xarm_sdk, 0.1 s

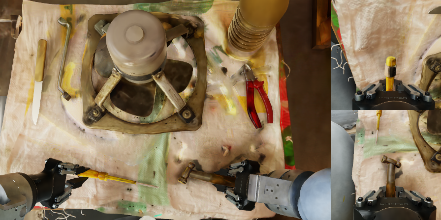R 281 -121 30, 9 46 -88, 99 -17 1, 21. L 294 153 32, 17 -41 -90, 95 -17 25, 18. Camera 304 -22 843, 15 1 -99, -1 -100 -1
right.set_servo_cartesian([280.7, -121.4, 29.8, 179.4, -27.9, 80.5])
right.set_gripper_position(173)
left.set_servo_cartesian([294.2, 152.9, 31.6, 164.2, 21.1, 74.0])
left.set_gripper_position(150)

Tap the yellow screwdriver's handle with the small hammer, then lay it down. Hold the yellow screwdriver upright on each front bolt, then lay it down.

right.set_servo_cartesian([279.6, -119.5, 21.7, 179.7, -27.9, 80.5])
right.set_gripper_position(0)
left.set_servo_cartesian([292.6, 151.4, 22.5, 164.4, 21.1, 74.0])
left.set_gripper_position(0)
